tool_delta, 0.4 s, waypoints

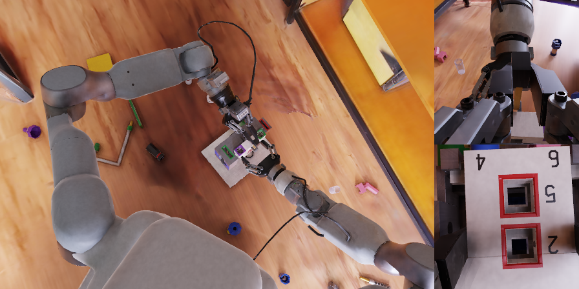R 103 1202 254, -61 37 70, -75 0 -66, 77. L 114 1066 239, 58 42 -69, -75 -3 -66, 14. Camera 1427, 0 98 21, 100 0 0

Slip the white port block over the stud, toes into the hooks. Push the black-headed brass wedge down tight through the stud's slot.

R504501501500501500458 L493498502500500500486
